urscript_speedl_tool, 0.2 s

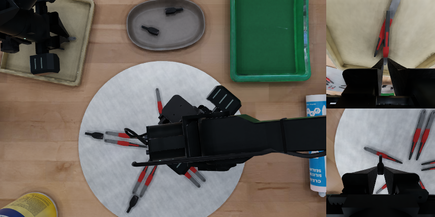R 63 652 -30, -6 100 4, -64 0 -77, 13. L -238 687 178, 33 94 2, -7 1 100, 9. Camera 704, -1 100 2, 100 1 0

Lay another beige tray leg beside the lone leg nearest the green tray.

speedl(in_tool([0.226, 0.171, 0.005, -0.01, -0.01, 0.18]), a=5) # right
rq_move(255) # right
speedl(in_tool([-0.021, -0.007, -0.069, 0.00, 0.00, 0.00]), a=5) # left
rq_move(255) # left
